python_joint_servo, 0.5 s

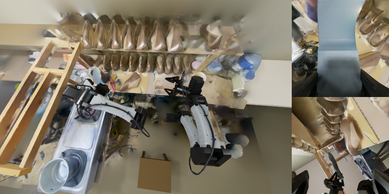R joints 2 42 28 -21 -52 84, 215 -89 187, 47 81 -35, -50 -8 -86, 87. L joints 75 42 54 -76 37 14, 133 343 212, 67 19 -72, 64 -65 42, 53. Camera -63 12 718, 30 7 -95, 10 -99 -4
right.servo_j([0.032, 0.731, 0.482, -0.365, -0.916, 1.464])
right.gripper.move(0.087)
left.servo_j([1.317, 0.735, 0.947, -1.331, 0.639, 0.242])
left.gripper.move(0.053)

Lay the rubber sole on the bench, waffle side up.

right.gripper.move(0.088)
left.servo_j([0.928, 0.694, 0.978, -1.344, 0.695, -0.148])
left.gripper.move(0.042)
